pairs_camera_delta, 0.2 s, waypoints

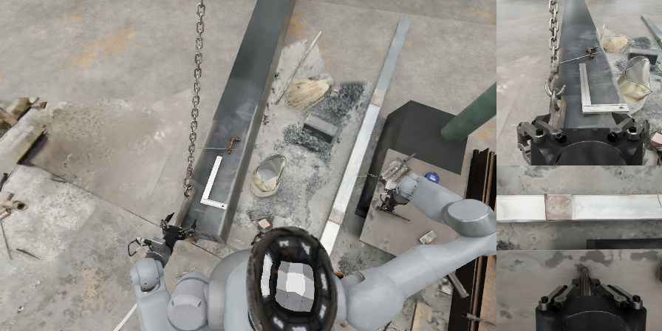R 625 201 1319, 2 41 91, 44 -82 36, 13. L -261 210 1162, 23 -48 85, 96 25 -12, 97. Camera 1546, -2 -41 -91

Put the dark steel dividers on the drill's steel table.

R: position x=+0 y=-1 z=+0 rotation rx=+0.1 ry=-0.1 rz=+0.0 grip=+16
